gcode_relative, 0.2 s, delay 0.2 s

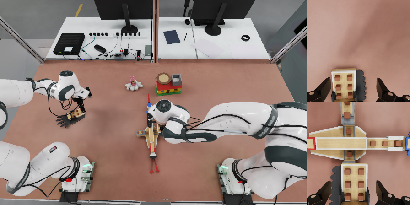R 267 -44 130, 0 0 -100, 100 9 0, 83. L 422 572 89, -20 14 -97, -85 -51 10, 83. Camera 1 -1 1046, 44 1 -90, 1 -100 -1

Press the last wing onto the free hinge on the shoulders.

T1 G91 G1 X-0.3 Y-0.1 Z0.2 A0.0 B0.0 C0.0 S83.9
T2 G91 G1 X0.4 Y1.2 Z-1.0 A-0.1 B0.0 C0.1 S83.5
